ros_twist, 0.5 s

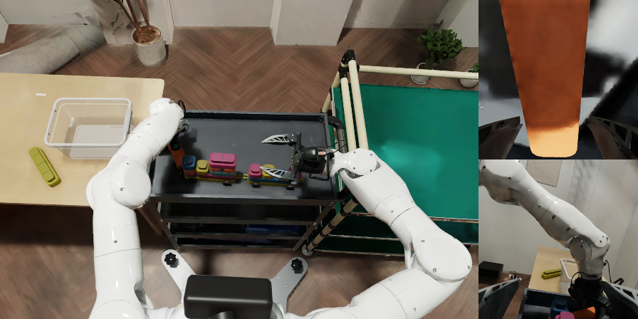R 448 -77 368, 6 100 1, 97 -6 22, 67. L 644 253 124, 32 16 -93, -48 88 -1, 57. Camera 8 -3 1199, 45 0 -89, 4 -100 3

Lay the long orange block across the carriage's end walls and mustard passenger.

right_twist: {linear: {x: 0.000, y: 0.001, z: 0.001}, angular: {x: 0.00, y: 0.00, z: 0.00}}
right_gripper: {position: 0.068}
left_twist: {linear: {x: -0.001, y: 0.000, z: -0.019}, angular: {x: 0.00, y: 0.01, z: 0.02}}
left_gripper: {position: 0.000}
